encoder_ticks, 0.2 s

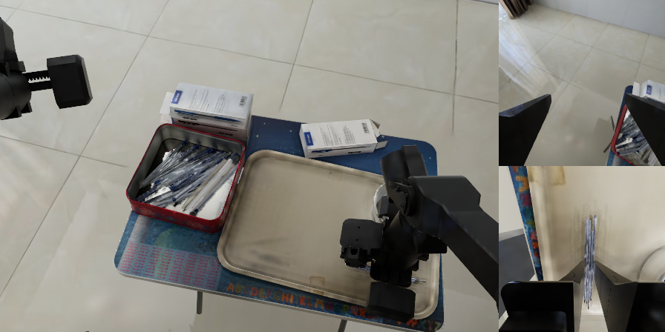R joints 12 89 52 -52 0 -73, 247 -180 32, 1 0 -100, 100 -9 1, 8. L joints 22 71 75 -45 -2 0, 329 365 273, 68 31 -66, 39 -92 -2, 86. Camera -31 -9 719, 54 9 -84, 17 -98 0
2179,3066,2644,1453,2047,1214,8,2295,2858,2896,1537,2029,2048,86

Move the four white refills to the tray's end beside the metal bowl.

2173,3083,2621,1492,2050,1210,0,2295,2858,2896,1537,2029,2048,86
